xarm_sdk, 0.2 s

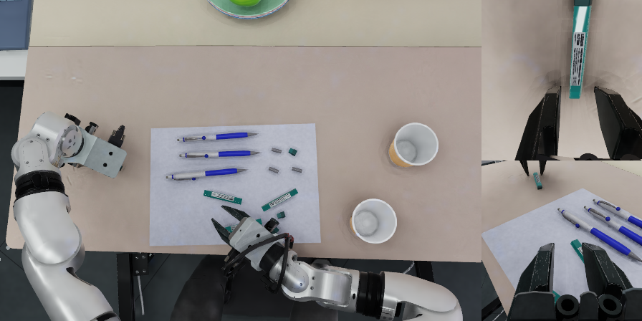R 214 47 56, 57 76 -31, 80 -60 0, 23. L 323 299 13, 2 8 -100, -93 37 1, 27. Camera 164 -25 864, 18 5 -98, 3 -100 -5
right.set_servo_cartesian([213.9, 47.2, 56.1, 179.6, -72.1, 53.7])
right.set_gripper_position(237)
left.set_servo_cartesian([323.2, 299.3, 12.9, 179.5, 4.7, -112.1])
left.set_gripper_position(283)

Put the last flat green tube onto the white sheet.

right.set_servo_cartesian([213.9, 47.2, 56.1, 179.4, -72.0, 53.8])
right.set_gripper_position(245)
left.set_servo_cartesian([323.3, 299.0, 10.9, 179.5, 4.7, -112.2])
left.set_gripper_position(223)
